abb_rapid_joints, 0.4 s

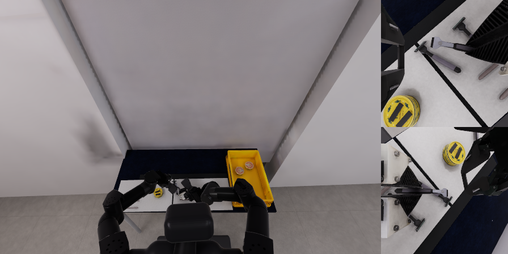R joints -67 -20 114 -80 -89 13 -21, 500 80 87, 43 45 -78, 73 -68 0, 12. L joints -56 34 -82 -69 -33 -1 -48, 561 184 117, 32 -12 -94, -70 64 -31, 38. Camera -55 -47 1398, 69 4 -73, 2 -100 -4
T_ROB_R: MoveAbsJ [-67.5,-19.8,113.8,-79.8,-89.0,12.9,-21.2], vmax, fine, tool0;
T_ROB_R: g_MoveTo 12.5;
T_ROB_L: MoveAbsJ [-55.9,34.4,-82.4,-68.6,-32.8,-0.8,-48.1], vmax, fine, tool0;
T_ROB_L: g_MoveTo 37.8;

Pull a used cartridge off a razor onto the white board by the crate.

T_ROB_R: MoveAbsJ [-64.4,-24.2,108.3,-82.2,-101.6,13.4,-27.9], vmax, fine, tool0;
T_ROB_R: g_MoveTo 0.0;
T_ROB_L: g_MoveTo 0.0;
